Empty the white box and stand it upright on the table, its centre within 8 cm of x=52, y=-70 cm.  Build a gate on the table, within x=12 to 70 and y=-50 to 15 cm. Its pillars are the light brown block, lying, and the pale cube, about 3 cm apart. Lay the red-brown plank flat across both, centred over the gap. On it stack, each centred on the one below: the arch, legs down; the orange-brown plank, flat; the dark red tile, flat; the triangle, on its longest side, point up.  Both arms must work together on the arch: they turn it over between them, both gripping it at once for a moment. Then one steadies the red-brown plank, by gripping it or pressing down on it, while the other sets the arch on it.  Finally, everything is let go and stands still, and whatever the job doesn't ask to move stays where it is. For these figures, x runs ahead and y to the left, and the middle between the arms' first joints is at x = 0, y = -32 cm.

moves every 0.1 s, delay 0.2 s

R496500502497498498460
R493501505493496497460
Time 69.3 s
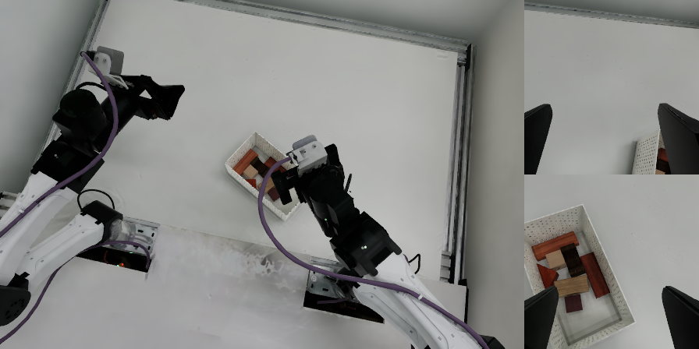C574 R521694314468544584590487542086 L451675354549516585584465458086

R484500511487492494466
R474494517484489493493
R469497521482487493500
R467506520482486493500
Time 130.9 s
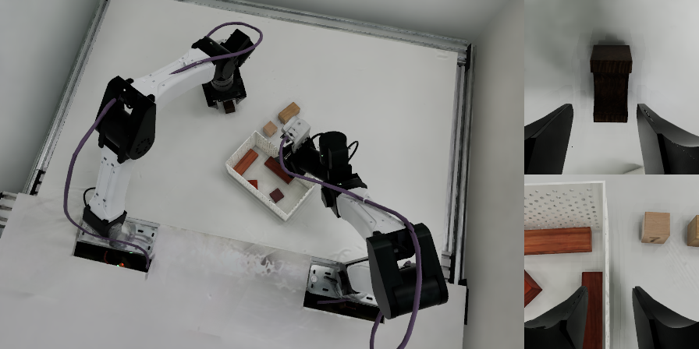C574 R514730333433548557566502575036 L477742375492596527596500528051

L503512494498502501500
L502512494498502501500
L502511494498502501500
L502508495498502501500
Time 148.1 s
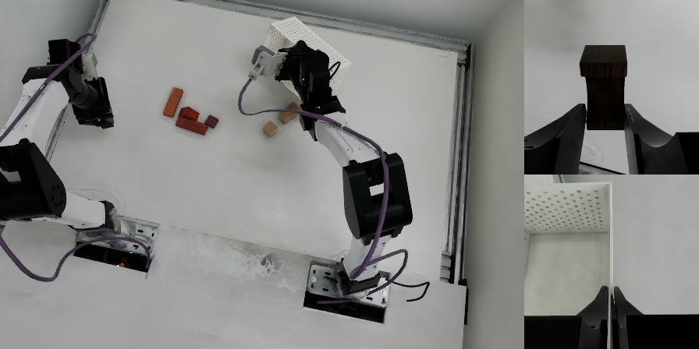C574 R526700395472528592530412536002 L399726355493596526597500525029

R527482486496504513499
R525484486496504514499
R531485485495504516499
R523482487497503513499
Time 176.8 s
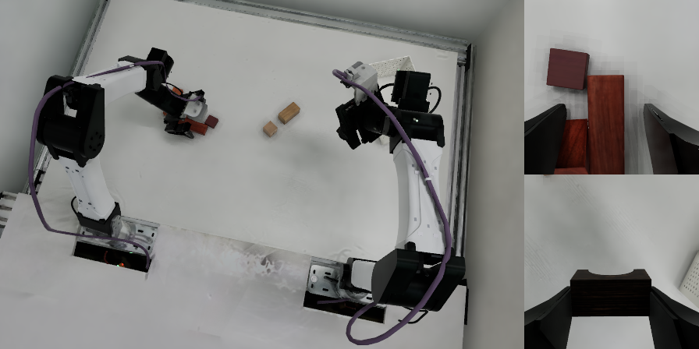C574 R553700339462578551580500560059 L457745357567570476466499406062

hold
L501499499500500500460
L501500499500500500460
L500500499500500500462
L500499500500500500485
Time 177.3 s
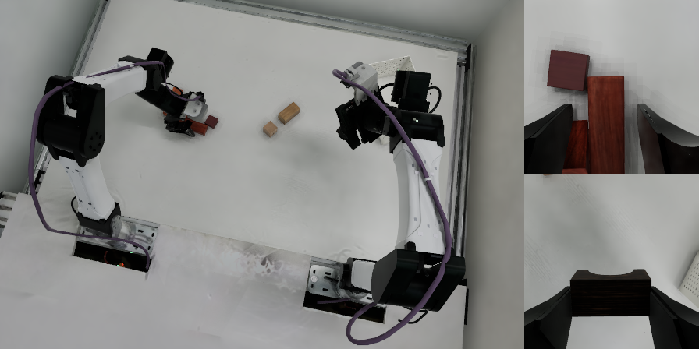C574 R553700339462578551580500560059 L458745357567570475466499406029

L500499500500500500485
L500500500500500500485
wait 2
L500488500
L500476500
L501455500
L503434502501498500490
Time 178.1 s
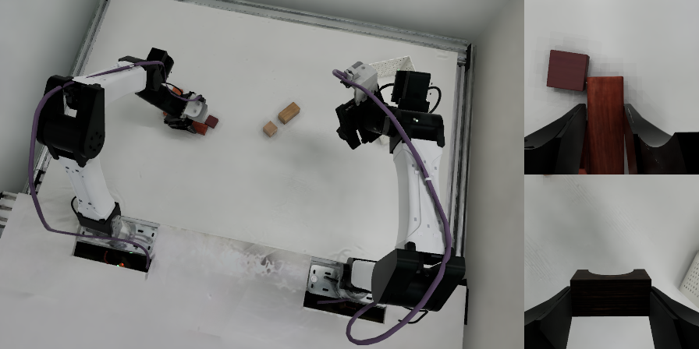C574 R553700339462578551580500560059 L458745357567570475466499406029

L515434508504491499490
L524445509504484499490
L535468506501479500490
L542485509500475500490
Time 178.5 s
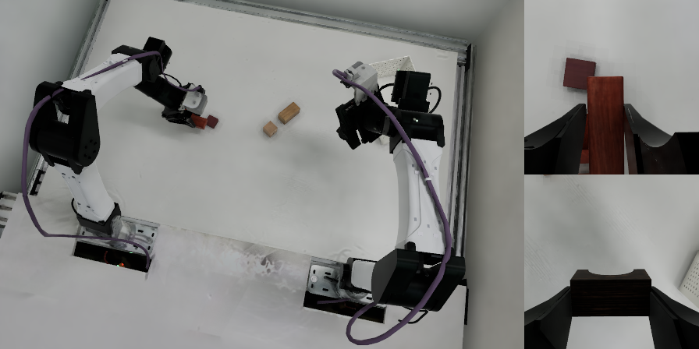C574 R553700339462578551580500560059 L460733357568570477469499405029

L535494512500477501490
L535493520503475501490
L537488527506472501490
L532486527508475500490
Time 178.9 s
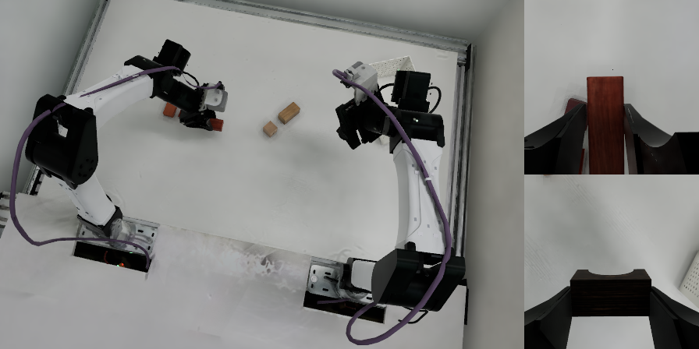C574 R553700339462578551580500560059 L472730353570569484485493401029

L537484527508474500490
L538483530509472500490
L533483530509474499490
L538483530509473499490
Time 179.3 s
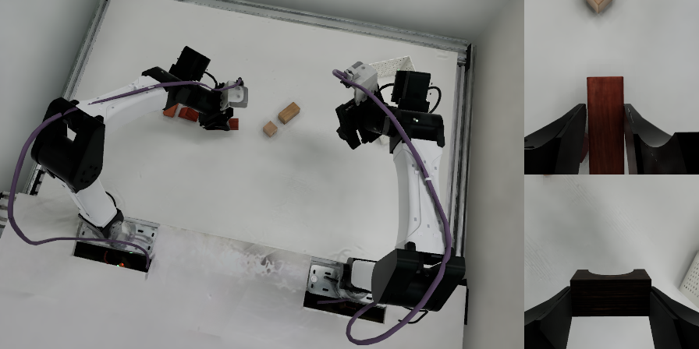C574 R553700339462577551580500560059 L484731355570572498506492401029

L540484533509471499490
L536486533509473499490
L542484535509472498490
L543482537509470497490
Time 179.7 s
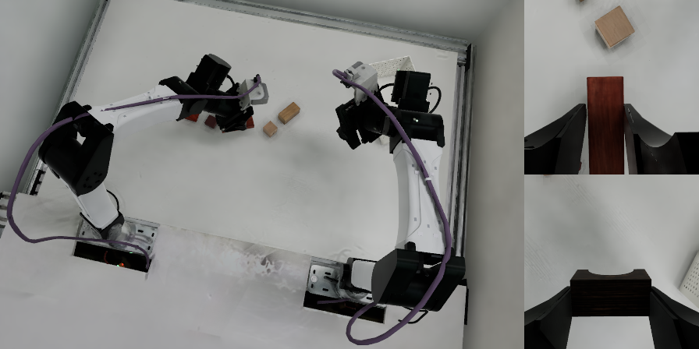C574 R553700339462577551580500560059 L495731355566574511525493403029

L539480538510472497490
L539479536510473496490
L533480534510474496490
L531479533510475496490
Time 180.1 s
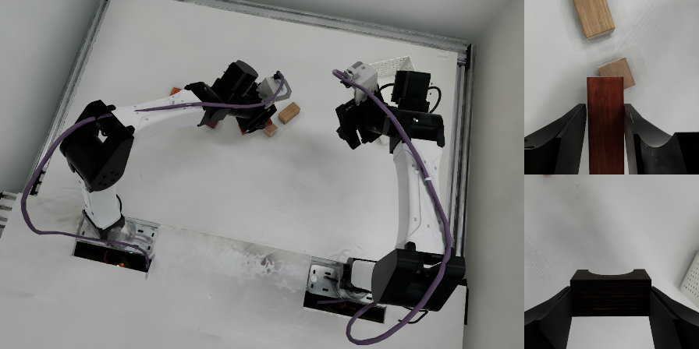C574 R553700339462577551580500560059 L505732357561575524543494410029

L527479531510478496490
L521483529509482496490
L514487527509484496490
L510490525508487497490
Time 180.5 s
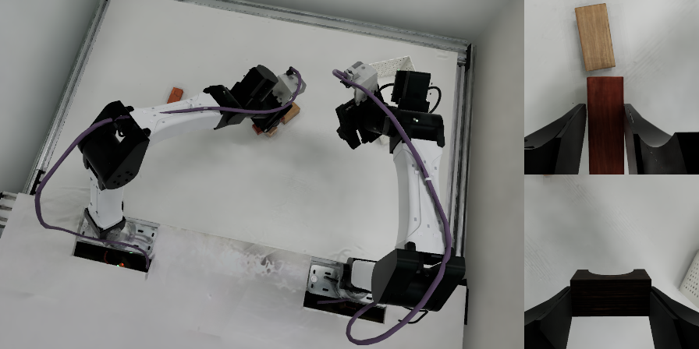C574 R553700339462577551580500560059 L513732359556575534556496417029

L510490524509488497490
L512489524509490496490
L514486524510490495490
L515484525510491494490
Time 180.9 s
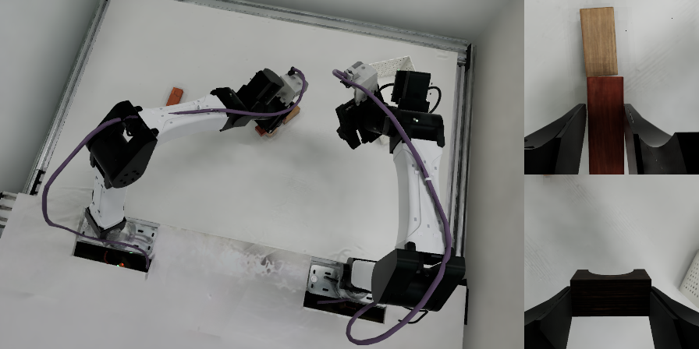C574 R553700339462577551580500560059 L513736359552577537562496421029

L515481526511492494490
L514480525510493494490
L512480524510494495490
L511480523510494495490
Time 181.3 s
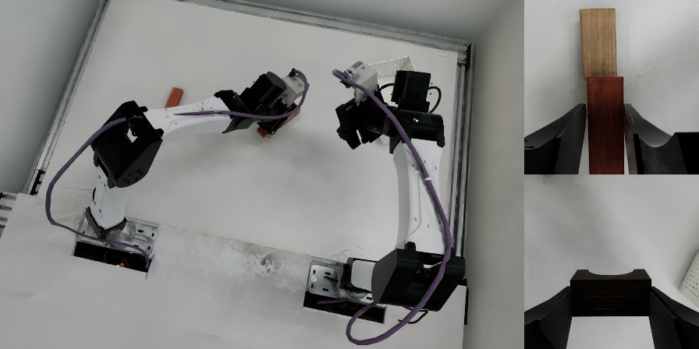C574 R553700339462577551580500560059 L514737360551576539564497423029

L511480522510494495490
L511480522510495495490
L510481520509495495490
L507485515506497496490
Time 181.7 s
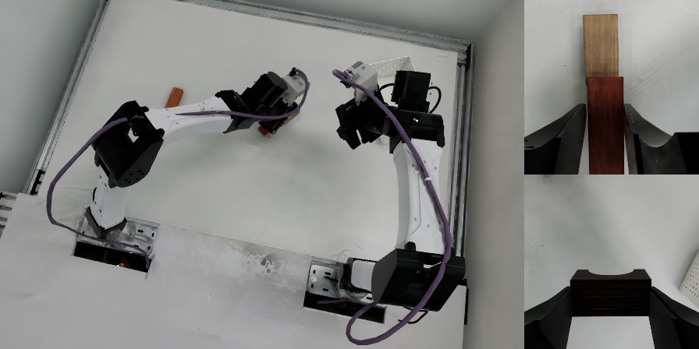C574 R553700339462577551580500560059 L515736362551575542565498424029

L503491509504498498490
L500497504
L498500501
L498501500
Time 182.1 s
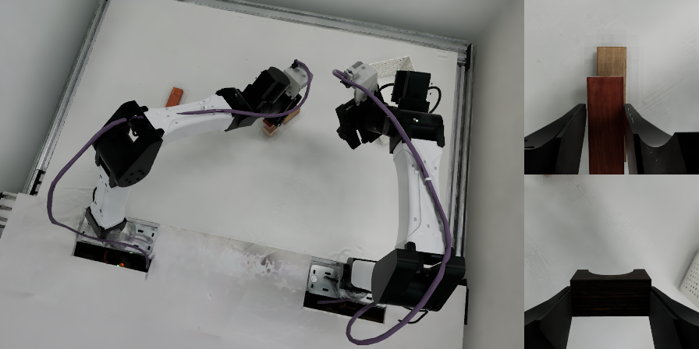C574 R553700339462577551580500560059 L518732366553570548567500426029

L498501499
L498501499
L498501499
L498501499
L498501499
L498501499
L498501499
L498501499
L498501499
L499501499
L499501499
L499501499
L499501499
L500505497
L501509496498501501490
L501511495
L501511495
L501514495
L501517495
L501520495
L501519495
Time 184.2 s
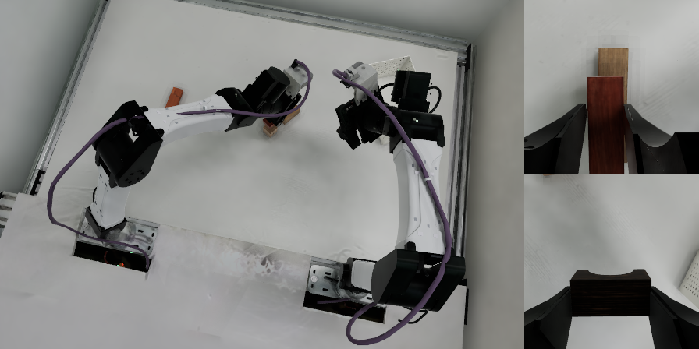C574 R553700339462577551580500560059 L517733366552570548568500426029

L501517495
L502514496
L503511496
L503511496
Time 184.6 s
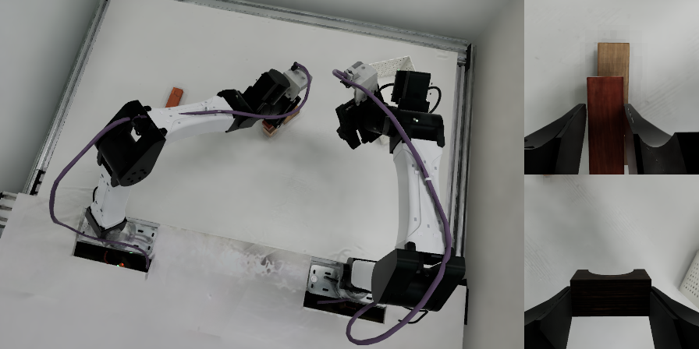C574 R553700339462577551580500560059 L517735365552571548568500426029

L502511496
L502511496
L502511495
L502510495
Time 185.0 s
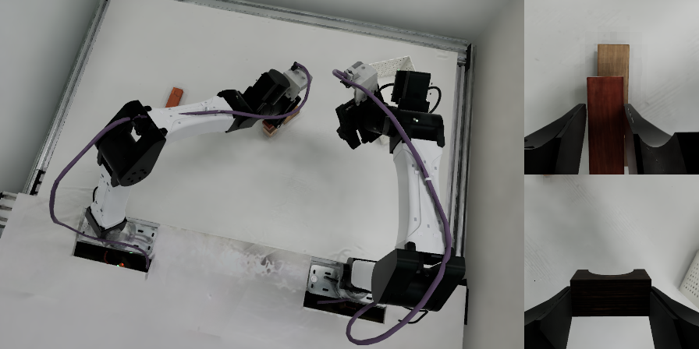C574 R553700339462577551580500560059 L517735366552571548568500426029

L502507496
L503501497
L502500499
hold
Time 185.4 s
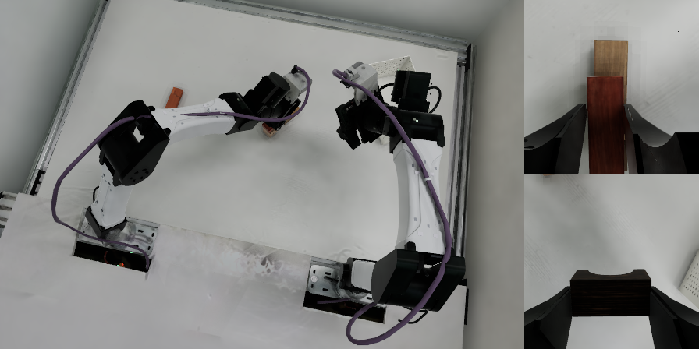C574 R553700339462577551580500560059 L517738365552571547567500426029

hold
hold
L499500500500500501523
L499500500500500501523
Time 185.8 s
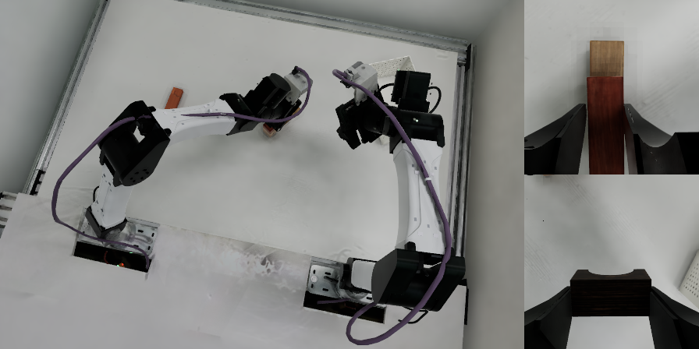C574 R553700339462577551580500560059 L518738364552571547567500426029

L499500500500500501521
hold
hold
hold
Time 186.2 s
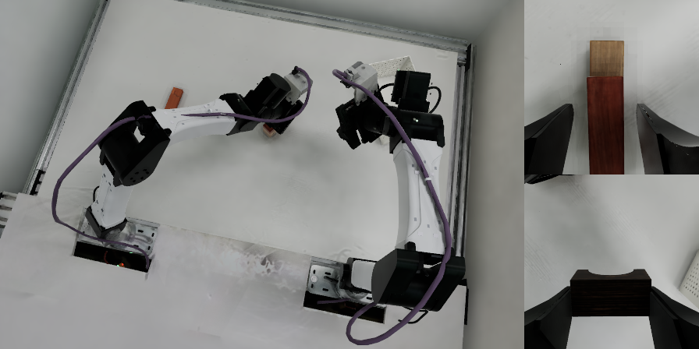C574 R553700339462577551580500560059 L518738364552571547567500426050

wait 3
L499485500501500499500
L499471500
L496468497507500492500
L494463495512500486500
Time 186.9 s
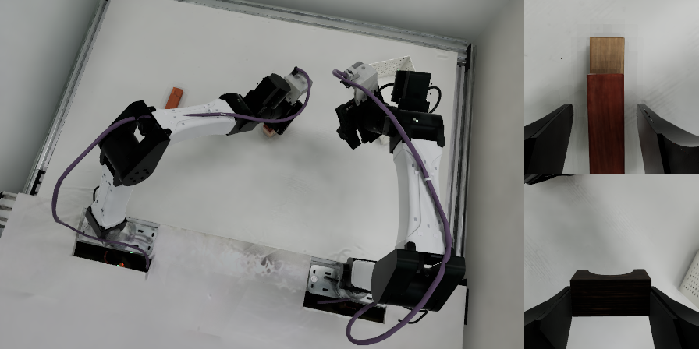C574 R553700339462577551580500560059 L517739364551573546567500426051

L490464491519500479500
L490465491523500475500
L494466494526499471500
L496465498527499470500
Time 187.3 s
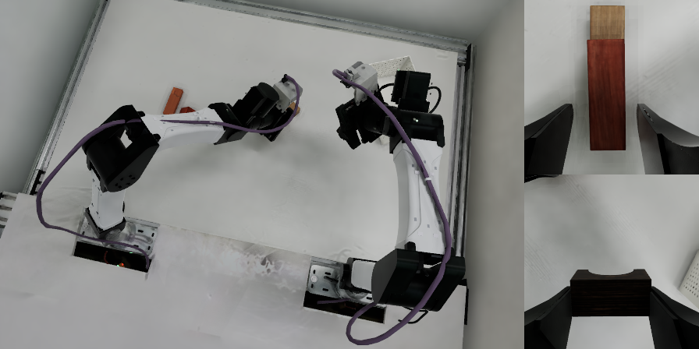C574 R553700339462577551580500560059 L511738359555568549567500426051

L503460505524499474500
L507459508523499475500
L509459510522499477500
L505468506519499479500
